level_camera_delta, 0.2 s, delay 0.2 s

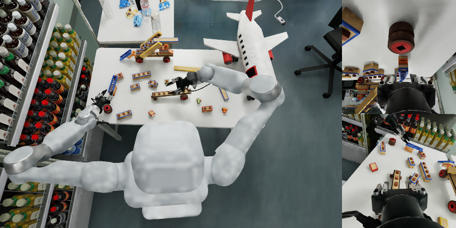R -27 1106 534, -75 66 -2, -21 -20 96, 49. L -407 1148 547, 16 50 85, -98 -1 19, 41. Camera 1216, -1 95 32, 100 1 0

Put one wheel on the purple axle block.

R502517504485510490499 L500500500500500500501
